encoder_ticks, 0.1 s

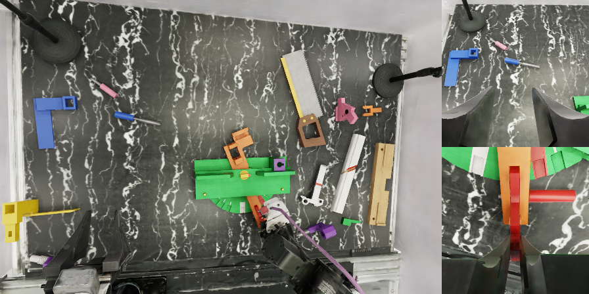R joints 51 89 57 -44 7 28, 180 -83 56, 24 11 -96, 39 -92 -1, 9. L joints -1 45 46 -16 -2 0, 304 303 267, 97 1 -26, 1 -100 0, 42. Camera 458 179 723, -6 -18 -98, 2 -98 18
2630,3055,2697,1544,2124,2364,9,2038,2562,2573,1867,2030,2046,42

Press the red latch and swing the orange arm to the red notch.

2581,3070,2717,1513,2080,2241,0,2038,2562,2573,1867,2030,2046,44
